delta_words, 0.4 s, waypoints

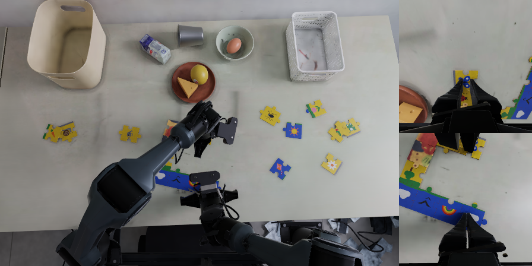R 27 819 1, -6 92 39, 99 2 12, 0. L 17 820 168, 1 100 0, -23 1 -97, 17. Camera 834, 0 98 21, 100 0 0

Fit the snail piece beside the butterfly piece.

R right 3 down 4 near 1 tipnear 1 tipright 1 L left 27 up 25 away 1 ccw 3 open 41
